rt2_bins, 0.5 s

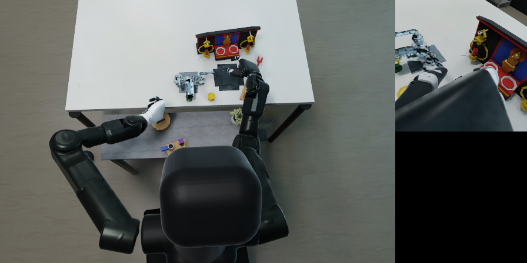R 658 -193 157, 57 66 -49, 80 -59 14, 38, tips -30 55 207, -23 108 201, -28 70 135, -50 80 129, -71 91 124. L 501 155 82, 57 14 -81, 14 -99 -6, 16, tips 14 65 213, 7 104 209, 19 64 148, 41 72 143, 64 83 142. Camera 33 -11 1188, 30 -2 -95, -6 -100 0

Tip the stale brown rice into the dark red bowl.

0 128 128 128 128 128 128 138 128 128 128 128 128 128 128 128 128 128 128 128 128 128 128 115 173 112 125 142 126 227 128 128 128 128 128 128 128 128 128 128 128 128 128 128 128
